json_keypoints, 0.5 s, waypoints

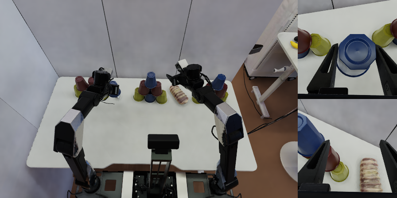R 493 -87 245, 81 44 -40, 48 -88 1, 71. L 432 233 206, 77 -15 -62, -19 -98 0, 52. Camera -149 50 962, 55 -1 -83, 1 -100 2
{"right": {"points": [395.8, -138.9, 292.7, 471.0, -46.6, 244.7, 514.4, -126.7, 245.2]}, "left": {"points": [339.6, 251.4, 280.7, 424.8, 197.7, 206.1, 438.8, 268.7, 206.0]}}

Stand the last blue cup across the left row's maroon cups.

{"right": {"points": [395.8, -138.9, 292.7, 470.7, -46.2, 244.7, 514.6, -127.0, 245.2]}, "left": {"points": [393.4, 359.9, 307.7, 486.2, 324.8, 234.0, 489.5, 384.3, 233.9]}}
